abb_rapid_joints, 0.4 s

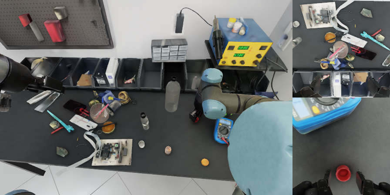R joints 87 -70 113 -134 -90 -47, 536 -199 37, 0 0 -100, -71 71 0, 50. L joints 72 -126 113 -103 -82 -16, 373 363 415, 46 0 -89, -1 100 0, 88. Camera 77 -3 761, 63 10 -77, 9 -99 -6
T_ROB_R: MoveAbsJ [87.2,-69.9,113.3,-134.1,-90.4,-47.2], vmax, fine, tool0;
T_ROB_R: g_MoveTo 50.0;
T_ROB_L: MoveAbsJ [72.0,-126.4,112.8,-103.2,-82.1,-15.9], vmax, fine, tool0;
T_ROB_L: g_MoveTo 87.6;

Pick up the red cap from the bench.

T_ROB_R: MoveAbsJ [87.2,-67.6,114.3,-137.4,-90.4,-47.2], vmax, fine, tool0;
T_ROB_R: g_MoveTo 40.2;
